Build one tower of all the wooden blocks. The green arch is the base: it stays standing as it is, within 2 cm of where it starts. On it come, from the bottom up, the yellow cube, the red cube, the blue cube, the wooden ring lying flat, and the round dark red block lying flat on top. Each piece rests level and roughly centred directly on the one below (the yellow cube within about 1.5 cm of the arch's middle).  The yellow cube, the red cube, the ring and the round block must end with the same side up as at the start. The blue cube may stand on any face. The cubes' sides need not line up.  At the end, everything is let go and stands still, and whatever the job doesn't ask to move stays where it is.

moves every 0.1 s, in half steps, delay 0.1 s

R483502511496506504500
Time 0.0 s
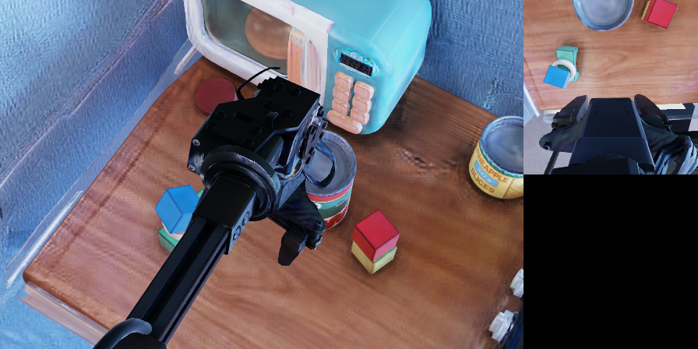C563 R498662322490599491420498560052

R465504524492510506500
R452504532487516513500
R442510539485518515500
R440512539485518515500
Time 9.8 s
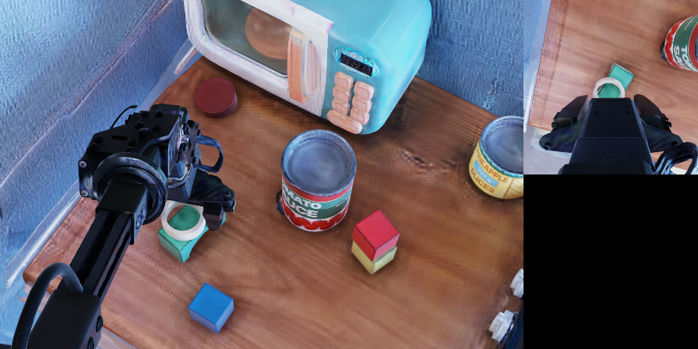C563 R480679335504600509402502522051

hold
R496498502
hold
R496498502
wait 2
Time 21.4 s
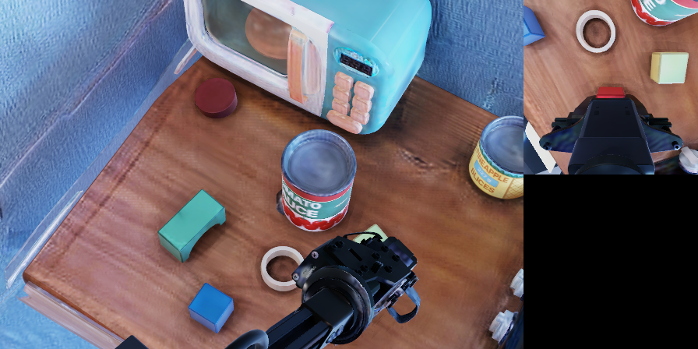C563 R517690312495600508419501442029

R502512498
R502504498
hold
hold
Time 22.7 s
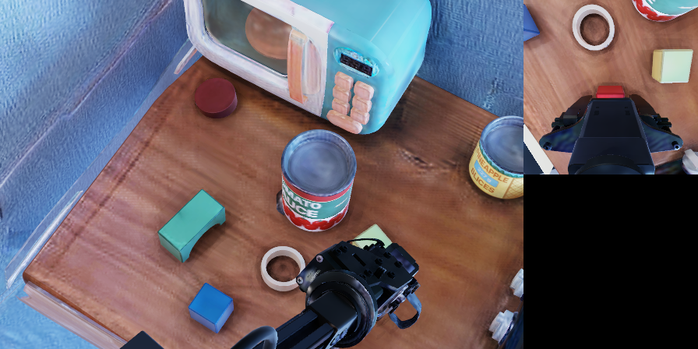C563 R517691312495600508418501442042

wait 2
R502476502500500498510
R508452506502500496510
R507434514502498496506
R501420524502496496500
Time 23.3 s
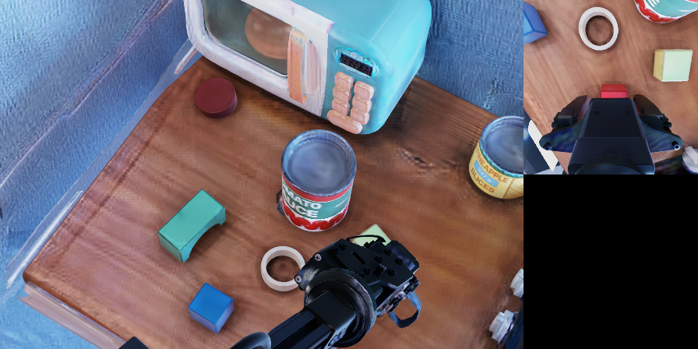C563 R516686312493599507418499442051

R512444547502494496500
R521474563500496498500
R515494561498494498500
R504504538496494500500
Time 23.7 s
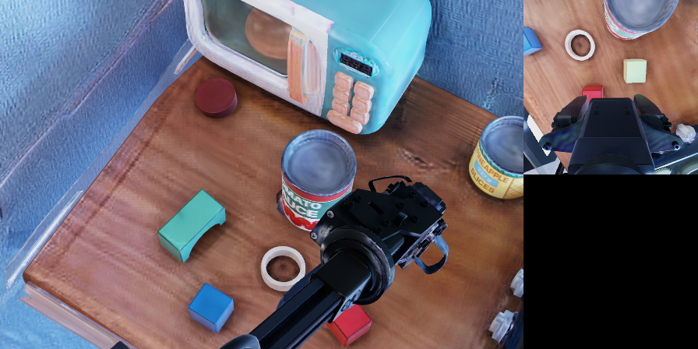C563 R521678321495599509419501442051

R503508530
R508506532
R505508530
R501508524
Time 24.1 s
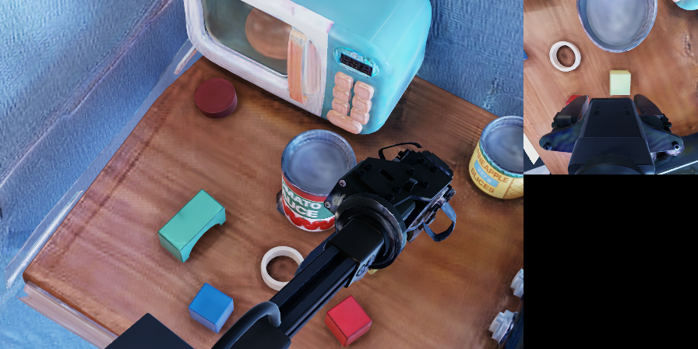C563 R523679326494599509419500441051

R501508520
R501504518
R499502514
R496506506
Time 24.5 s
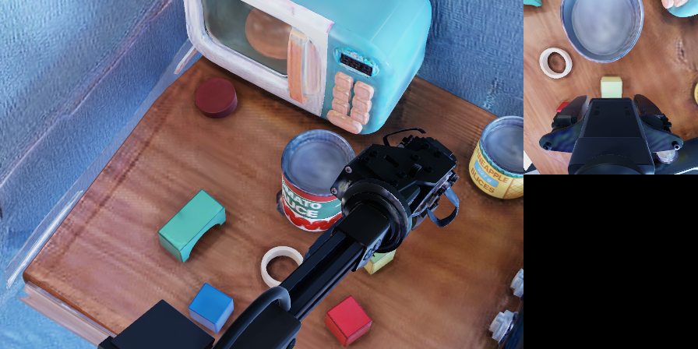C563 R524680329494599509419500441051

R494510502
R494514502
R496510502
R498502504
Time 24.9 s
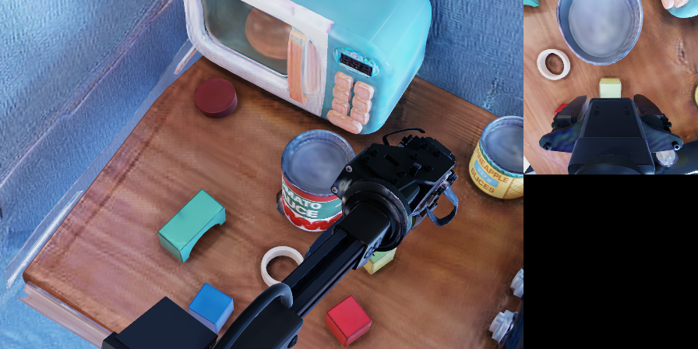C563 R524682329494599508419500441051

R496500504
R496500504
R496500504
R496502504
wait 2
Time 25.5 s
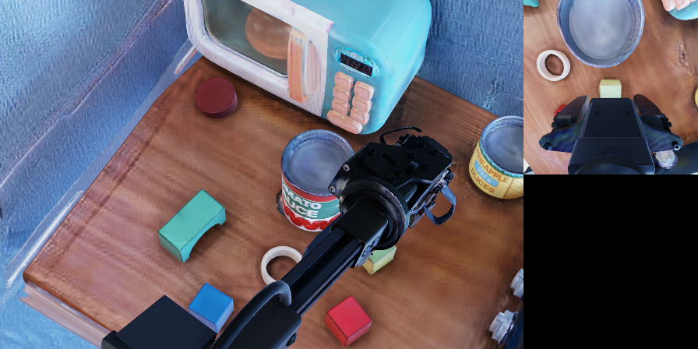C563 R523682330494600508420500440051

hold
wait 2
R498512500
R498522502502504502500
R496538500500506502500
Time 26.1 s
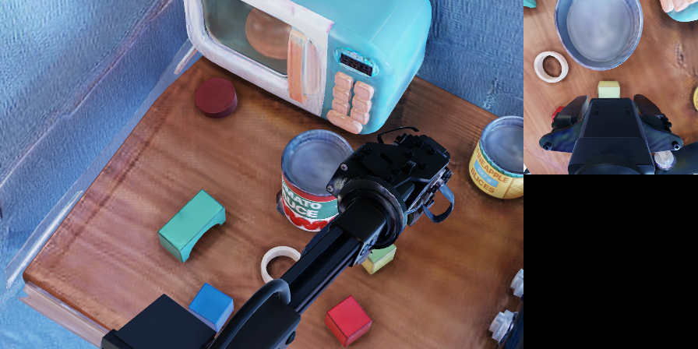C563 R524683330495599509420502441051

R496550496500506502500
R500542492498506502491
R506530490498506502491
R506514494500504502460
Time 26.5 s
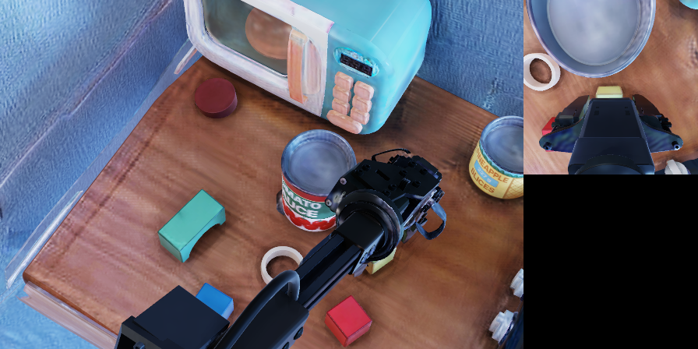C563 R524691330496600509418502443043

R504504496500502502460
R502502496500500502471
R500502496500500502473
R502500498500502502473
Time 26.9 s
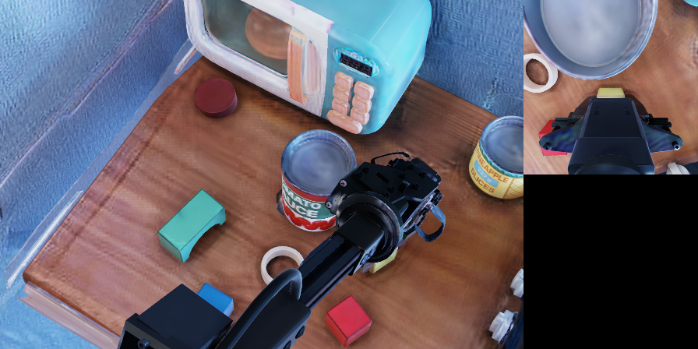C563 R524692330496600509418502443028

R502500498500502502473
R504486500500500500490
R508470502502498498490
R502454492500500498490
R495448480498504500490
R477442477502506498490
R457452472504508496490
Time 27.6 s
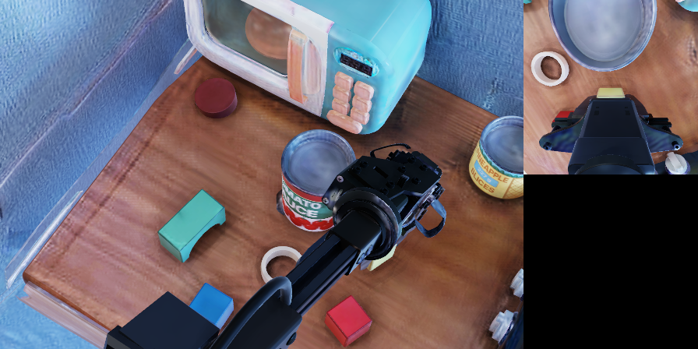C563 R522686328495600508417500444028

R455456478506508496490
R447462489504508496490
R432468497504508496490
R424474500504506496490
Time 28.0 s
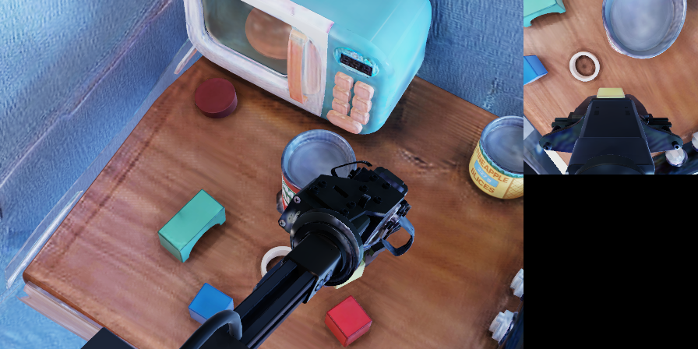C563 R511680322495600509411500454028

R452480502
R454484510502500498490
R441488515502506498490
R425488516502506498490
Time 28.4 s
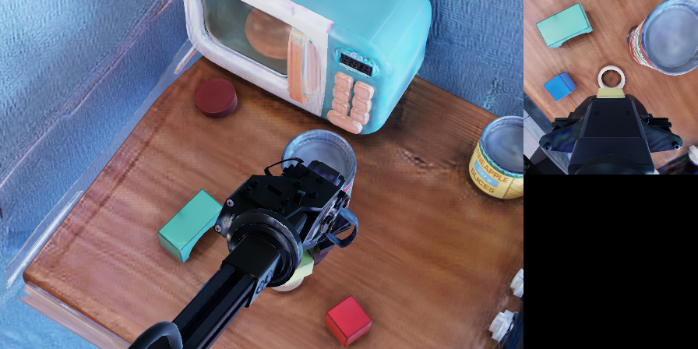C563 R500678323496600509408500460028

R449488515
R453494524504498496490
R448500535504506498490
R440504539504504498490
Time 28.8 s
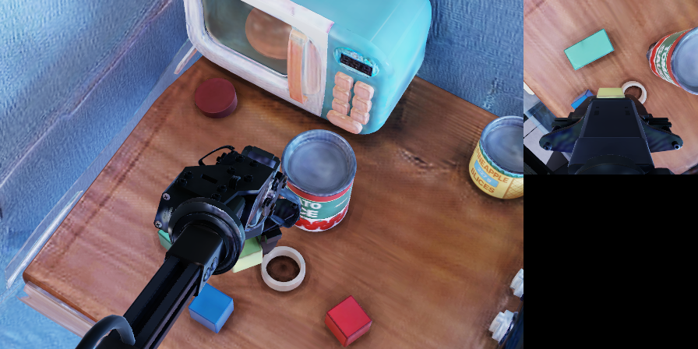C563 R491677325497599510406500465028

R453504528
R470506532502498498490
R482506535502502498490
R488508533
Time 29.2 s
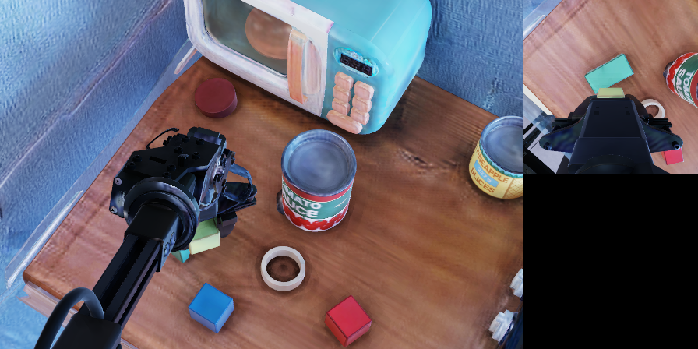C563 R483679331497599510405500469028

R489508527502500498490
R491506522
R493502518502500498490
R497504512
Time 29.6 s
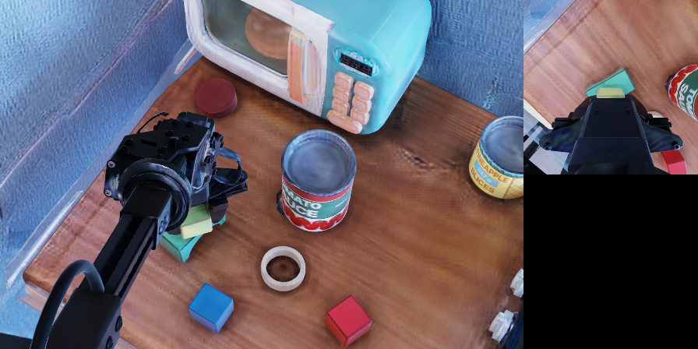C563 R481681335497599510405500470028

R498508504500498498490
R498510500
R498510498498500500490
hold
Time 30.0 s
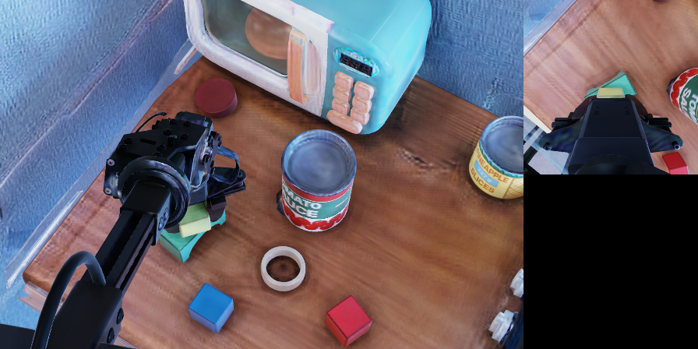C563 R481683335497599510405500470028

hold
R500498502
R500498504
hold
R498496508502498498490
R499496514
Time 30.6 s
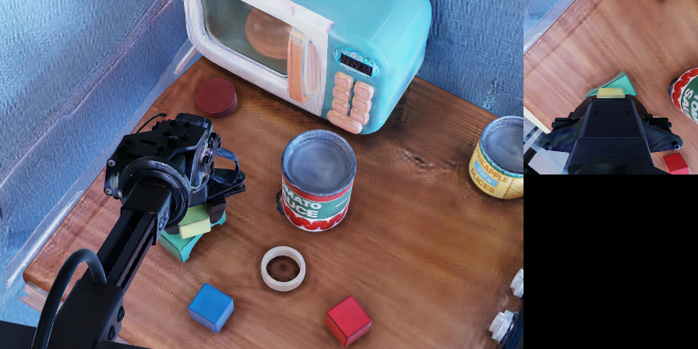C563 R481683335497600509405500470028

R499500512
R500502506
R502502502
R502500504502500500490
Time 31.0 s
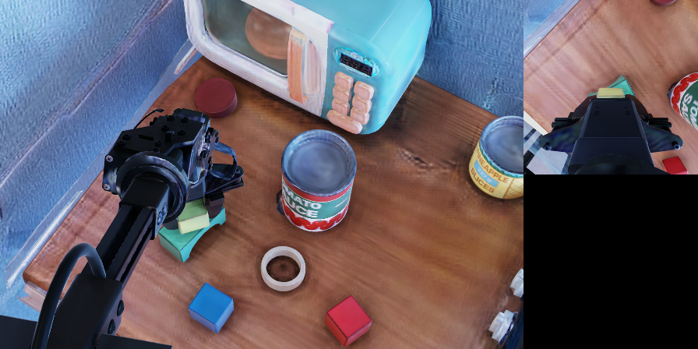C563 R481684337497600509405500469028

R502500504502500500515
R500498502502500500515
R502498502502500500512
hold
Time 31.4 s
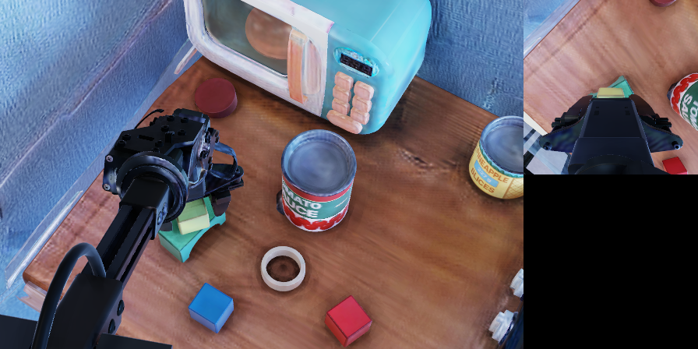C563 R481684337497599510405501469040

hold
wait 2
R500478498500500500510
R500454498500500500510
R512446493500498498506
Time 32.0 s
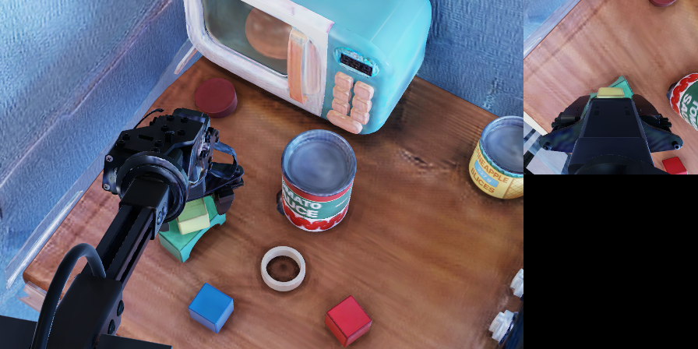C563 R481681336497600509405500469050

R526444493502496498500
R543470474498492498500
R560492459494488498500
R566502451492492498500
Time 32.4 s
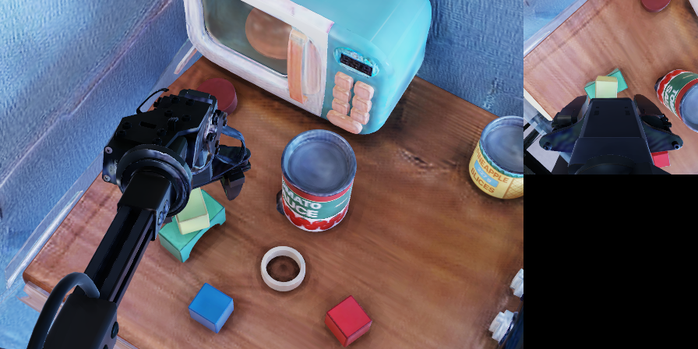C563 R486674334498599510408502461051

R568508449492492498500
R570506453496490496500
R574506452496492496500
R550502467
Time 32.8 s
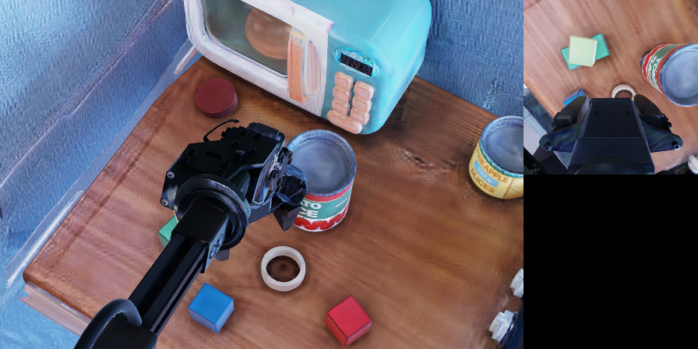C563 R496676327499600506412502453051

R548506466496496498500
R554512459496488498500
R558516455494492498500
R550514461494496498500
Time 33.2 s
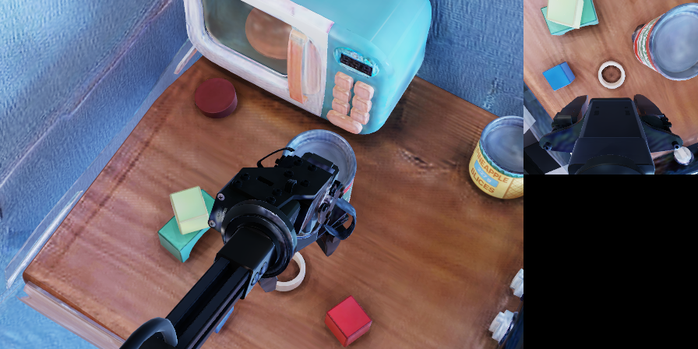C563 R506677321500600504416502446051

R540514468494496500500
R533514472
R529514475496498500500
R523512479
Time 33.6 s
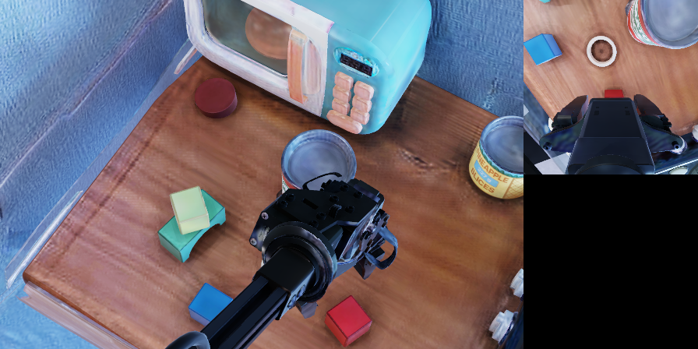C563 R513679316501600502418502443051

R519510481498498498500
R515510483
R515510483496498500500
R511508487
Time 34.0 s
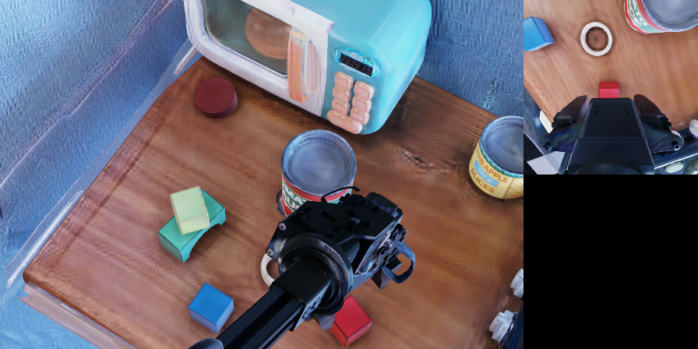C563 R516680314502600502419503441051

R506512490
R504516494
R504512494
R502508492
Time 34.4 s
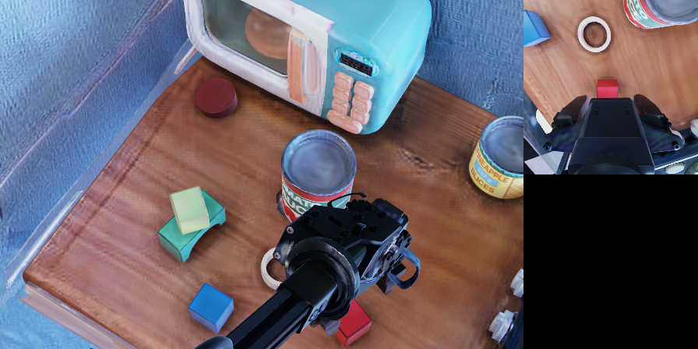C563 R517681314502600502419502441051

R502506492
R502504492
R502504492
R502504492
R502502494
R500502496
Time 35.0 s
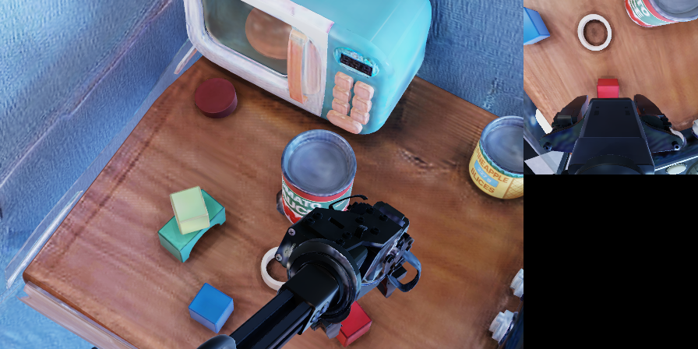C563 R517682313502600501419502441051

hold
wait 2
R498514498
R498524496500504500500
R494540498498502502500
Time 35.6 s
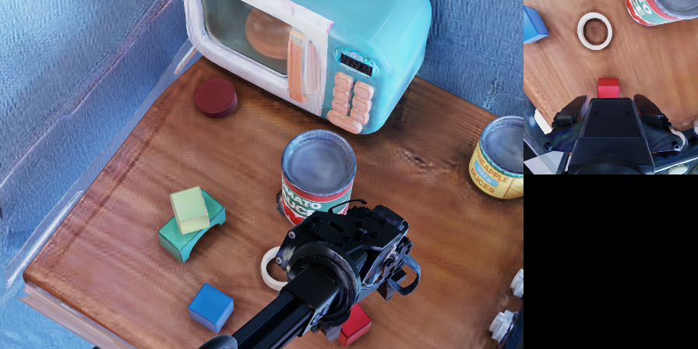C563 R517684312502600501419502441051

R490548502498498502500
R492542500498498502491
R492528500498498502491
R494514502498500502460
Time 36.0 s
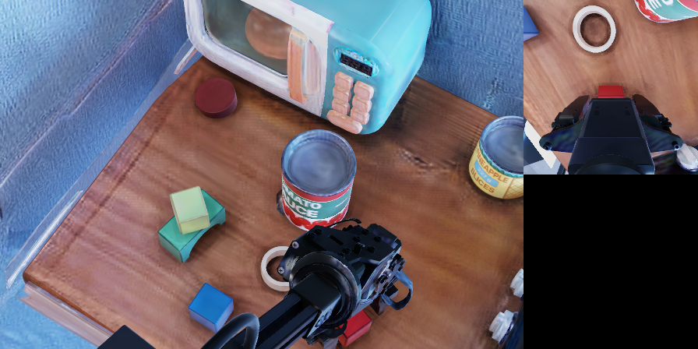C563 R517691312501600500419501441046

R496504502500500502460
R496500504500500500471
R496502502500500500472
R496500504500500500472
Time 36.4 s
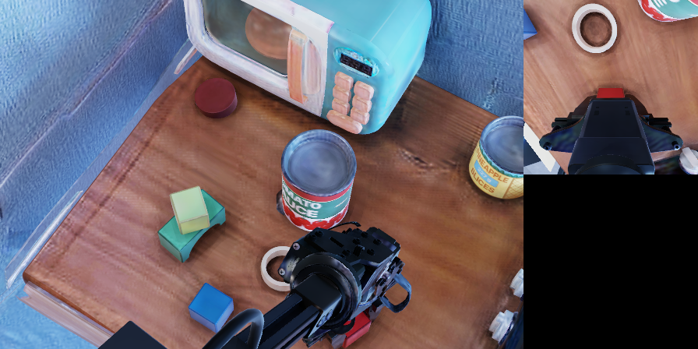C563 R517692312501600500419501441029

R498500504500500500472
R500486506502500500490
R504472508
R487454519502512498490
R467444528504524498490
R454442540506524496490
R444448547504522498490
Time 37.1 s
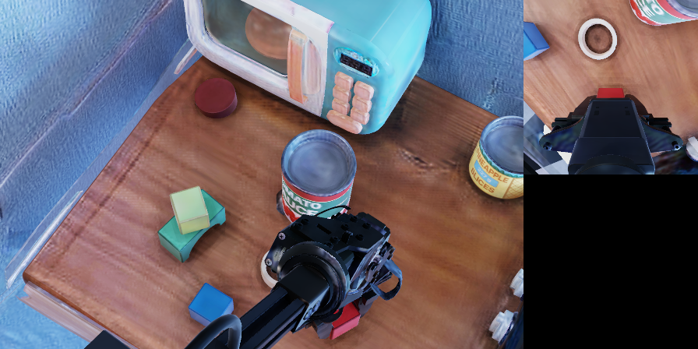C563 R512685315500600499411499455029

R456464536504514498490
R454468536504514498490
R448464539502522498490
R456466536504514498490
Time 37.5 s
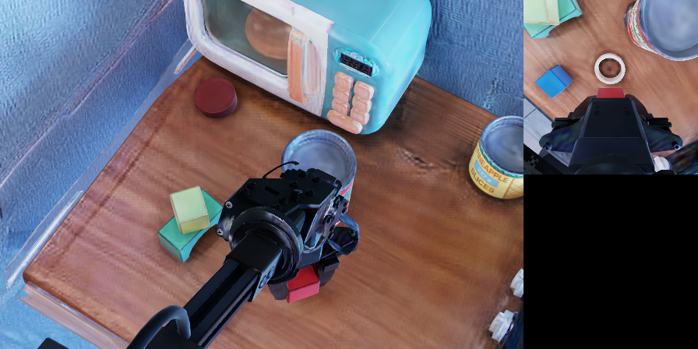C563 R503680321500600499404499471029

R450472537502514500490
R442476539500524500490
R454480532500514500490
R450482533502512500490
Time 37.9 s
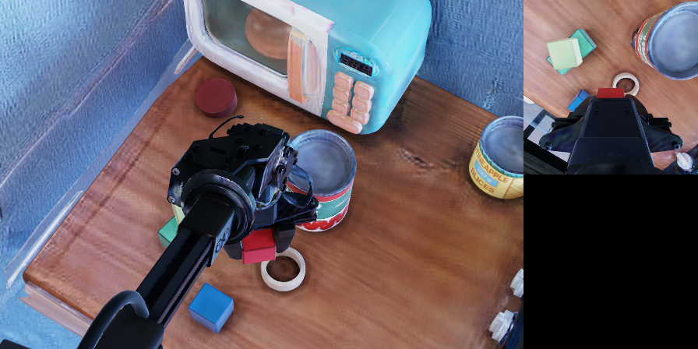C563 R494675327500600499401500484029

R450482533502520498490
R451484530500514498490
R467490522500506500490
R473496517500504500490
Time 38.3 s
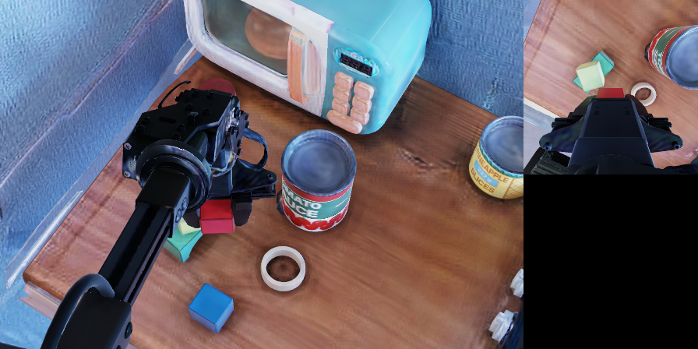C563 R487673332500600500400500496029

R475500517500508500490
R473502517500506500490
R475500513500504500490
R479500511500504500490
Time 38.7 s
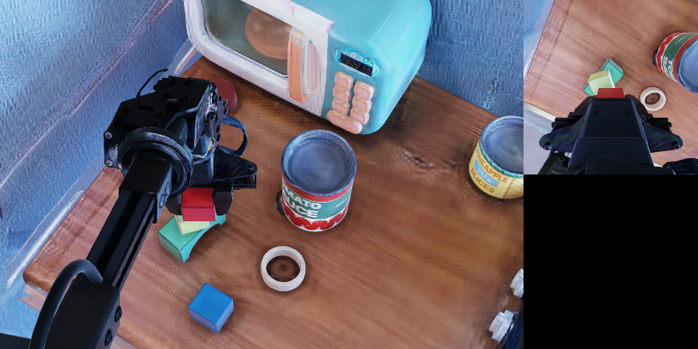C563 R484674335500600500400500502029

R486498509
R492502504
R494506502
R496510500
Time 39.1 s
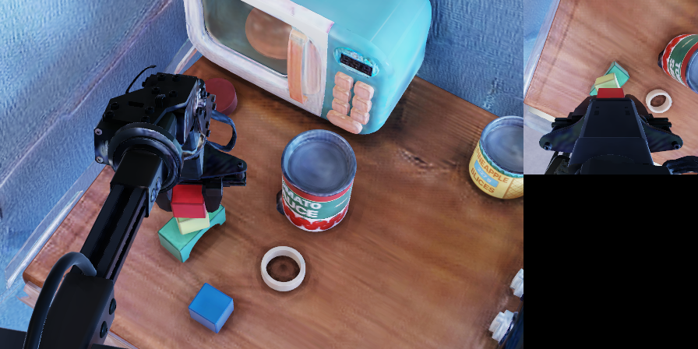C563 R482675336500600499400500503029

R496510500
R496504502
R494500502
R496498502
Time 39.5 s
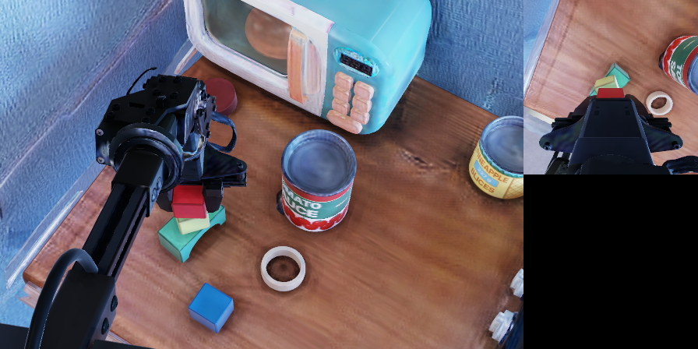C563 R482676336500600500400500503029

R496500502
R496498502
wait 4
R498504500
R498506502
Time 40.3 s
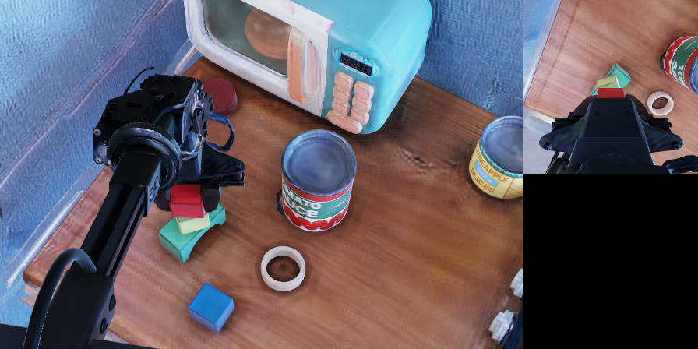C563 R481676336500600500400500503029

R500506500
R500508500
R500508500
R500506498
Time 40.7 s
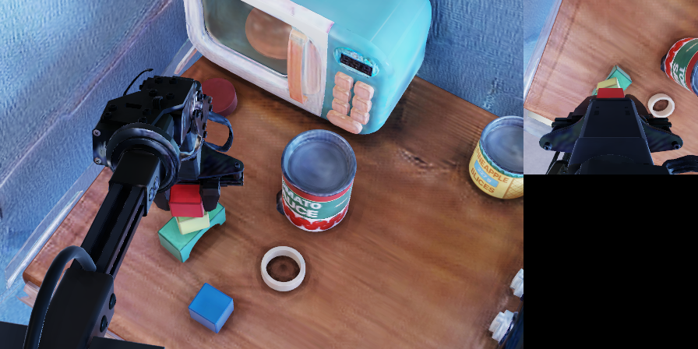C563 R481677337500600500400500503029

R500502498500500500515
R500502498500500500515
R500502498500500500512
hold
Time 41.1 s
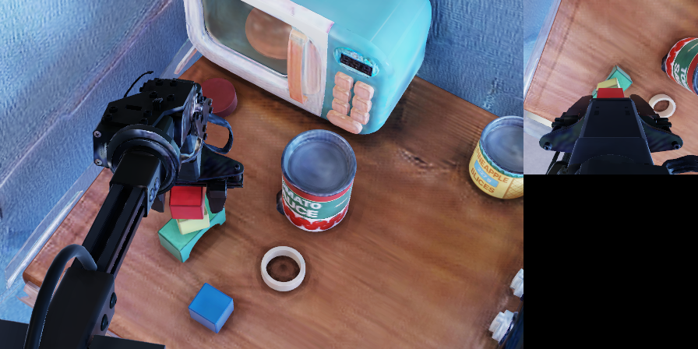C563 R481677337500600501400500503041

hold
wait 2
R498478504502502502510
R496456506504502502510
R504436500502514502505
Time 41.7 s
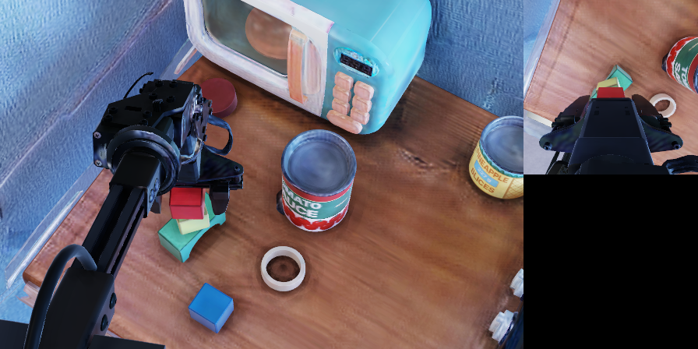C563 R481676335500600499400500503050

R514422493504526502500
R517444473504530500500
R520472449504532500500
R519502439504534502500
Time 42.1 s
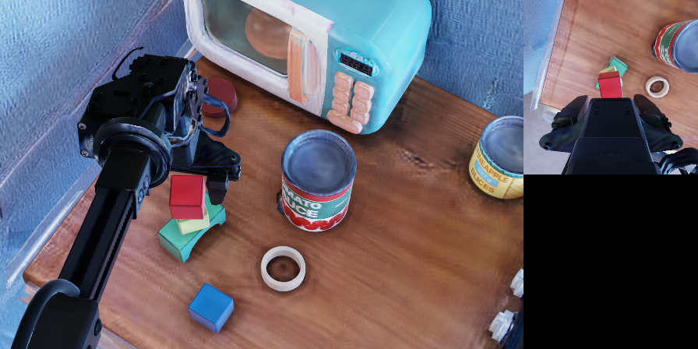C563 R481666331500600500402500521051

R523526439502536502500
R521536447500534500500
R518538457502532500500
R515530469502522502500
